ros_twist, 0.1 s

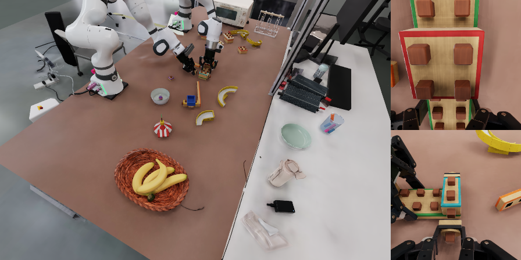R 406 -108 31, 70 5 -71, 8 -100 0, 30. L 472 -28 14, 2 -26 -96, 100 7 0, 64. Camera 851 -1151 851, -20 55 -81, 90 43 7

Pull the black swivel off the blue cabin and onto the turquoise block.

right_twist: {linear: {x: 0.024, y: -0.003, z: 0.006}, angular: {x: -0.05, y: -0.04, z: -0.07}}
right_gripper: {position: 0.000}
left_twist: {linear: {x: 0.000, y: 0.000, z: 0.000}, angular: {x: 0.00, y: 0.00, z: 0.00}}
left_gripper: {position: 0.024}
